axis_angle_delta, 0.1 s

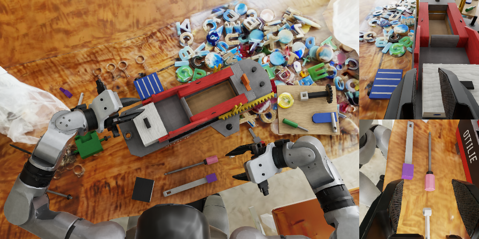R 183 -127 92, -13 78 -61, 90 36 26, 49. L 311 100 136, 41 -81 -42, -89 -45 0, 21. Camera 117 -2 846, 23 1 -97, 4 -100 0

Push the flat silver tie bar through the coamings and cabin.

right position: -0.4 0.2 -0.9; rotation: -0.01 1.00 0.00 4.9; gripper: 5.0
left position: -0.1 -0.2 0.4; rotation: -0.68 -0.73 -0.02 1.0; gripper: 2.1
